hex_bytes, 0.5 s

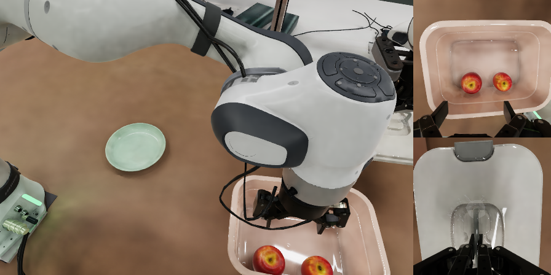R 457 492 462, 0 100 0, 14 0 99, 8. L 165 503 175, 10 99 -4, 98 -11 -16, 88. Camera 733, 0 79 61, 100 0 0

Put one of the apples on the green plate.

8008068078057FF7F1FFE77789383E8058087F7000
